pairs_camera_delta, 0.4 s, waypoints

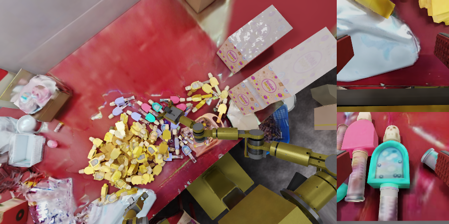R -64 -35 1268, -66 -35 66, 62 -75 22, 83. L -180 522 1130, 0 11 99, 76 -65 7, 83. Camera 1304, 0 -10 -100

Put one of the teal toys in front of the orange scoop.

R: position x=+1 y=+3 z=+16 rotation rx=-0.1 ry=+0.0 rz=+0.0 | L: position x=+0 y=+0 z=+0 rotation rx=+0.0 ry=-0.1 rz=+0.0
